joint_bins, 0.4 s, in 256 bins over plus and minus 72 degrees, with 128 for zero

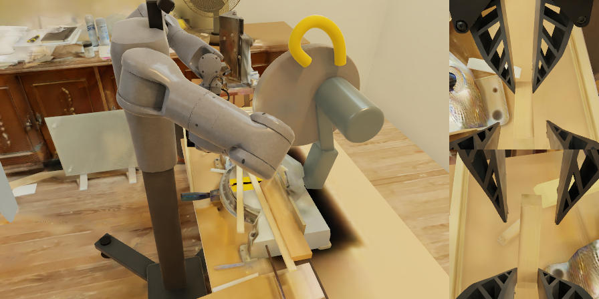R joints -17 -49 -38 -132 63 18 -25, 172 69 88, 13 68 -72, 98 -18 0, 11. L joints 54 -16 -21 -137 -9 40 -54, 181 108 109, -9 -37 -92, -98 21 1, 28. Camera 24 -890 793, 17 79 -59, 98 -21 0

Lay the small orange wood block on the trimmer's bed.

128 128 128 128 128 128 128 0 128 127 128 128 128 129 128 0
